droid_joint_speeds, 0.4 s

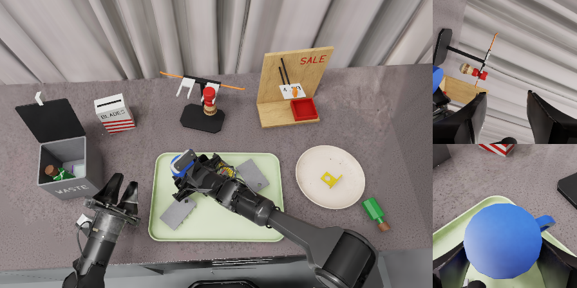R joints 51 102 -73 -15 15 16, 343 85 67, 55 55 -63, 72 -70 2, 66. L joints -30 37 -20 -42 -22 -72, 258 201 207, 96 -29 4, 7 38 92, 44. Camera 17 -8 848, 46 0 -89, -3 -100 -2

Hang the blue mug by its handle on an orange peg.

[-0.25, -0.10, 0.13, -0.17, -0.31, -0.31, 0.45, 0.00, 0.00, 0.00, 0.00, 0.00, 0.00, 0.55]
